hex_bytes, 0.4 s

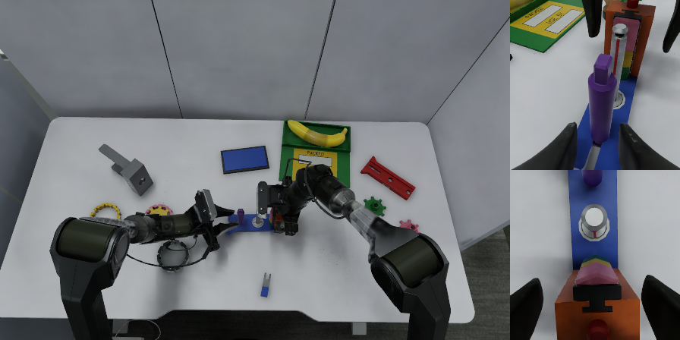R 77 885 328, -26 97 -1, -2 0 100, 72. L -43 898 321, 82 50 28, 33 0 -94, 30. Camera 952, 2 89 46, 100 -2 0

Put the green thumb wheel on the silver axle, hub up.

7677A95EE7D57D38FB4768776145B5A33785812B16
